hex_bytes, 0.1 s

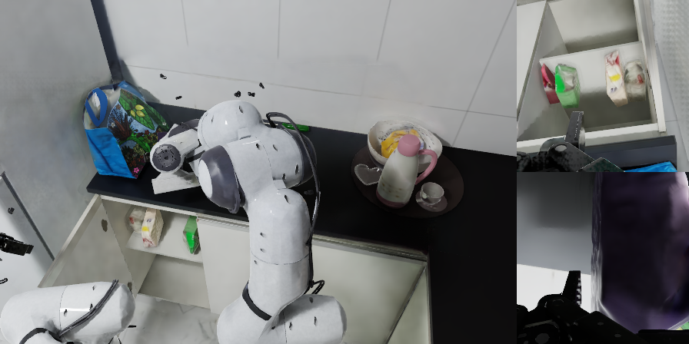R -289 937 1015, -19 64 74, -96 2 -27, 87. L -606 892 629, 19 88 43, -92 1 40, 88. Camera 1058, 0 71 70, 100 0 0

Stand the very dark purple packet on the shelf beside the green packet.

803802814800800800015800800800800800800000
